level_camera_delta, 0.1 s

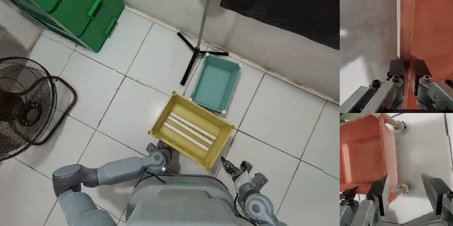R 233 992 -138, -20 87 45, 76 43 -50, 43. L -13 1132 -62, 33 91 24, 48 -38 79, 9. Camera 1231, -5 99 11, 100 5 0

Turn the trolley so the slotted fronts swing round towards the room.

R490508494500499500501 L500500500500499500493
